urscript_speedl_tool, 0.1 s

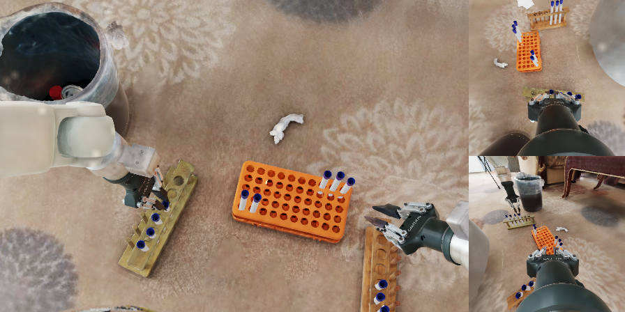R 249 1005 302, -53 71 46, 66 0 76, 24. L -136 1088 346, 32 94 -9, -31 1 -95, 14. Camera 1212, 0 92 38, 100 0 0

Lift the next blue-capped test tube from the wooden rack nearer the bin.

speedl(in_tool([0.000, 0.000, 0.000, 0.00, 0.00, 0.00]), a=5) # right
rq_move(192) # right
speedl(in_tool([0.045, 0.002, -0.126, 0.00, 0.00, 0.00]), a=5) # left
rq_move(255) # left
